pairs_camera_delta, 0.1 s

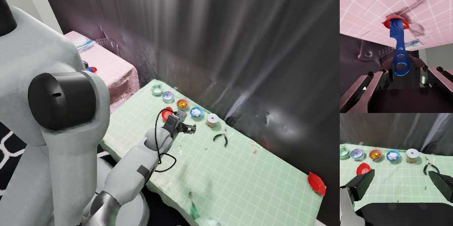R 82 39 972, 43 -17 89, 84 43 -32, 100. L -585 -335 1337, -21 -39 90, -97 19 -14, 28. Camera 1009, 0 -62 -78

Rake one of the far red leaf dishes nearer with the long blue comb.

L: position x=-12 y=+28 z=-23 rotation rx=-0.7 ry=-1.8 rz=-2.4 grip=-28
